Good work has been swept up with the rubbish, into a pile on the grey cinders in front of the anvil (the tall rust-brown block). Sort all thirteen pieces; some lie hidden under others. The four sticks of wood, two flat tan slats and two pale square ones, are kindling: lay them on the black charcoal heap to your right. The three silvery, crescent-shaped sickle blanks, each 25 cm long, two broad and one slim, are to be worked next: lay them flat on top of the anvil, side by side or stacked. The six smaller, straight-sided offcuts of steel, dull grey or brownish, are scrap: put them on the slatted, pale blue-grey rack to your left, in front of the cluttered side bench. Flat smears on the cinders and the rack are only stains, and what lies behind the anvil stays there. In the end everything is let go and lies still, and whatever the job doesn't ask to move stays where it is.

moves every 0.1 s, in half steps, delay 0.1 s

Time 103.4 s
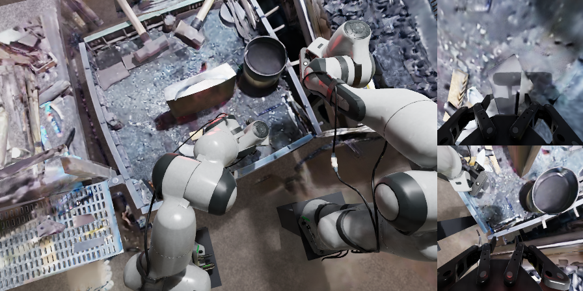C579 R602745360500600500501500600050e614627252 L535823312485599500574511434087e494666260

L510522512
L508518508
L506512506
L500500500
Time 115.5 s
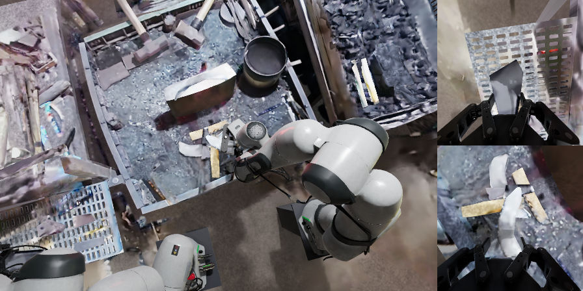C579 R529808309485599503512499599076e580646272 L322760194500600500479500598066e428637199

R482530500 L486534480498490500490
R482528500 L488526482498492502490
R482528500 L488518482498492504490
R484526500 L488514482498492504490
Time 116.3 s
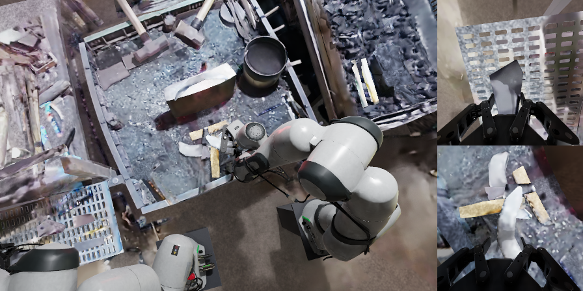C579 R529810309485599503512499599076e579648274 L321767193502600500477500597066e423641201

R486518500 L492502482498494502490
R488518500 L492502482498494502490
R490514498 L492504484498494502490
R492508498 L492502490
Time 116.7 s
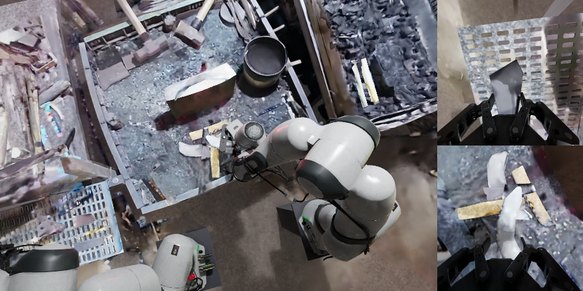C579 R528812309485599502513500599076e578650275 L321767192501600500476500597066e423641200

R496502498 L494502496
R498496498
R502494500
R502494500
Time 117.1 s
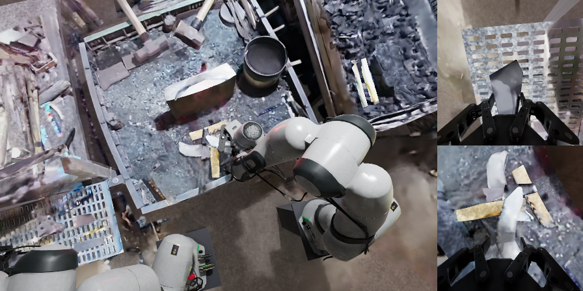C579 R526813309485599501514501599076e577651275 L320768191501600500474500597066e423641200

R504494500
R504494500
R504494500
R504494500
R504494500
R504494500
R504494500
R504494498
R506496498
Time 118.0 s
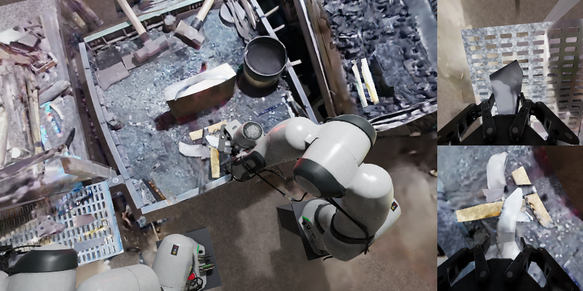C579 R526813309485599502514500599076e577651275 L320768191501600500475500597066e423641200

R506498496
R506500496
R504500498
hold
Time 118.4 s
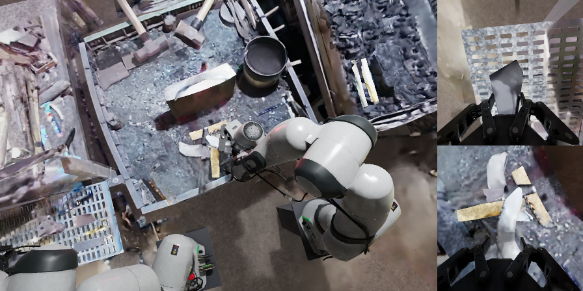C579 R527812309485599502514500599076e578651275 L320768191501600500475501597066e423641200

hold
hold
hold
R498506498 L502500500500500500518
R498512498 L502500500500500500518
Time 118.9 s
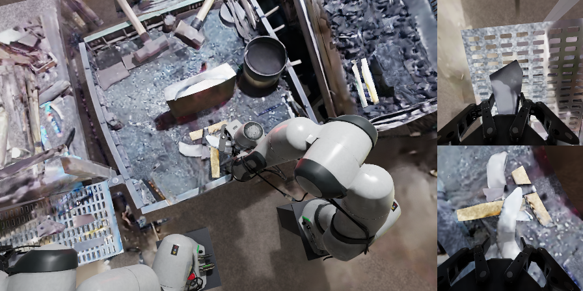C579 R527812309485599502514500599076e578650275 L320768191501600500475501597066e423641200

R496518498 L502500500500500500518
R496524498 L502502500500500500511
R494528500 L504502500
R492534500 L504502500
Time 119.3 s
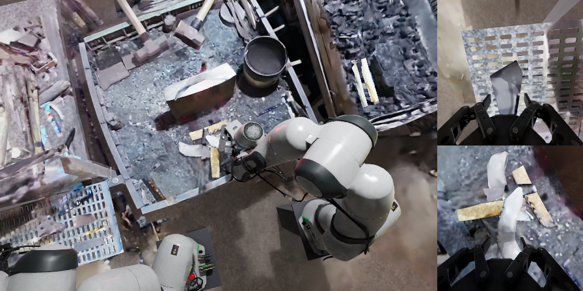C579 R527813309485599502514500599076e578651275 L319767191501600499475501597084e423641200

R490538502 L504502500
R486542504 L504502500
R484538506 L504502500
R482536508 L504502500
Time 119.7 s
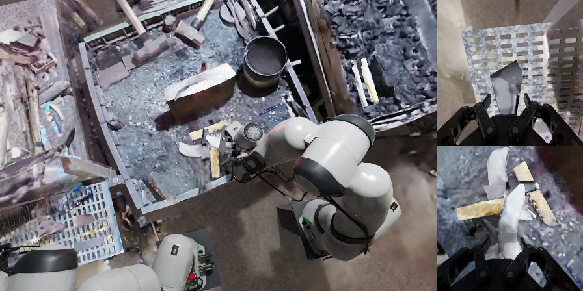C579 R528815308485599501514501599076e577652276 L319767191501600499475501597084e423641200

R480536510 L504502500
R480534510 L504502500
R480536510 L504502500
R480536510
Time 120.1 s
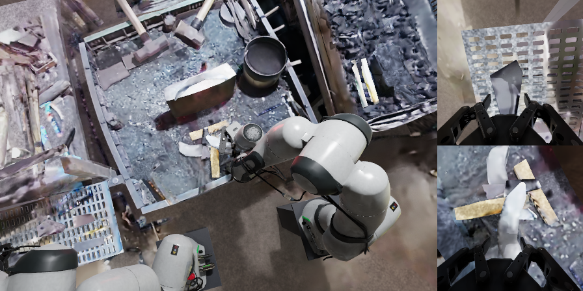C579 R527816308485599501514501599076e576653277 L320768191501600499475501597084e423641200

R482536510
R482538510
R482538510
R480538510
